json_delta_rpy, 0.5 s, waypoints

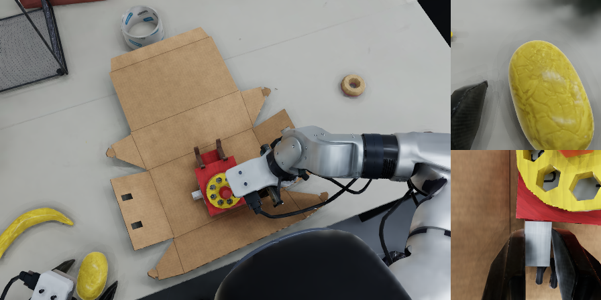R 236 -65 16, -1 42 -91, 100 4 1, 16. L 200 242 25, 56 -56 -61, -70 -71 1, 80. Camera 94 45 674, 34 -13 -93, -36 -93 0

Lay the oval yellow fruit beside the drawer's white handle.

{"right": {"position": {"x": -0.5, "y": 0.6, "z": 0.0}, "rotation": {"roll": -0.1, "pitch": -0.2, "yaw": -0.2}, "grip": 0.00}, "left": {"position": {"x": 0.5, "y": -0.9, "z": -0.2}, "rotation": {"roll": 0.4, "pitch": -0.2, "yaw": -0.7}, "grip": 0.49}}
